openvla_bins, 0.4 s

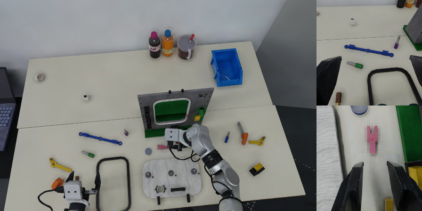R 62 160 990, -49 36 80, 5 -90 44, 28. L -252 237 822, 0 -70 71, 100 -2 -2, 83. Camera 1017, -2 -44 -90

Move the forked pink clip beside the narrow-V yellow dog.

125 131 133 128 128 128 82 128 128 128 128 128 128 255
